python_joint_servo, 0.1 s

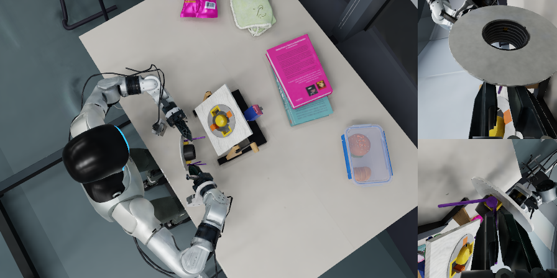R joints -57 -87 60 -20 -85 -37 -39, 206 -81 119, -1 84 -54, -69 39 61, 3. L joints -41 48 -33 12 66 -61 30, 251 4 121, 5 -100 -1, 18 2 -98, 12. Camera 157 -260 1229, 12 20 -97, 85 -53 0
right.servo_j([-1.002, -1.523, 1.047, -0.344, -1.487, -0.647, -0.679])
right.gripper.move(0.003)
left.servo_j([-0.715, 0.845, -0.575, 0.215, 1.160, -1.072, 0.518])
left.gripper.move(0.012)

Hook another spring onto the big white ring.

right.servo_j([-1.026, -1.480, 1.034, -0.344, -1.445, -0.663, -0.637])
right.gripper.move(0.000)
left.servo_j([-0.706, 0.812, -0.587, 0.194, 1.149, -1.057, 0.495])
left.gripper.move(0.000)
